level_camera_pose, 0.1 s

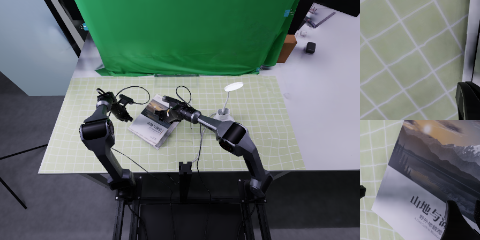R -93 899 502, -42 86 29, 89 45 -6, 23. L -296 927 513, 14 99 6, 85 -9 -52, 0. Camera 983, 0 88 48, 100 0 0
R477725375458586529589545494023 L426732378514599506585491448000

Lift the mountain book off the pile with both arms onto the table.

R475726375460587528590544494022 L426736378514599506585491448000
